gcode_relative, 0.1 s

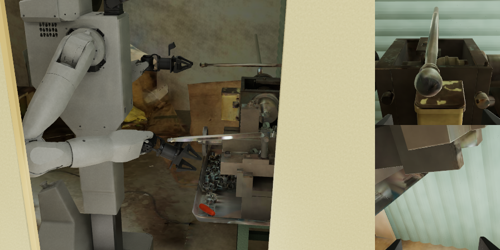R 449 -229 243, 92 2 -40, 40 -24 89, 53. L 376 307 516, 100 -3 -1, -3 -100 1, 62. Camera 565 -1820 986, -9 94 -34, 100 9 0

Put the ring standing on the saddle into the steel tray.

T1 G91 G1 X3.0 Y5.0 Z0.4 A3.7 B0.9 C-1.2 S54.4
T2 G91 G1 X0.0 Y0.0 Z0.0 A0.0 B0.0 C0.0 S63.0
